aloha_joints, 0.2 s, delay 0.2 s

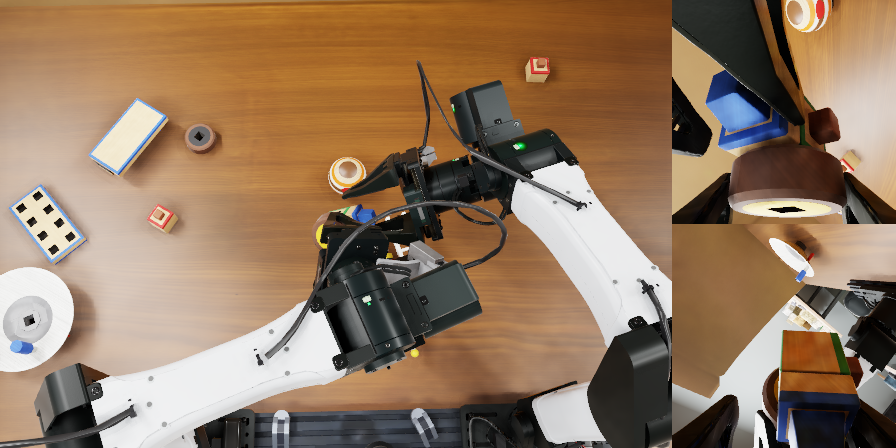R joints 16 94 71 -50 -71 69, 261 -2 240, -20 93 -30, -73 -34 -59, 53. L joints -67 90 82 -75 -49 29, 228 29 244, 72 20 -66, -69 15 -71, 51. Camera 33 30 903, 31 0 -95, -2 -100 0
[-1.165, 1.565, 1.436, -1.305, -0.851, 0.510, 0.53, 0.283, 1.634, 1.235, -0.865, -1.246, 1.204, 0.55]

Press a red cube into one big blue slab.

[-1.124, 1.550, 1.433, -1.283, -0.762, 0.481, 0.42, 0.120, 1.704, 1.364, -1.287, -1.191, 0.780, 0.56]
